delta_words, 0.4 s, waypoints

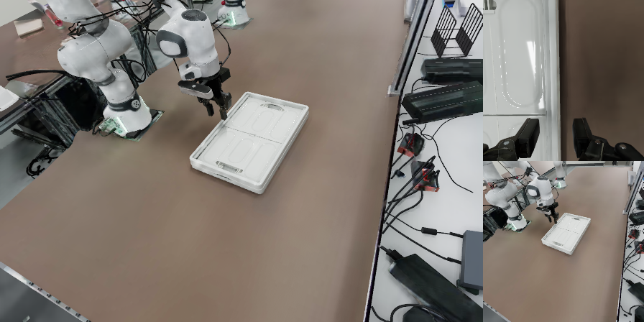R -168 654 820, 0 100 0, -87 0 48, 38. Camera 744, -9 75 66, 99 12 0

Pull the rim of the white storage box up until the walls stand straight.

R right 5 down 34 away 4 tipaway 0 open 1
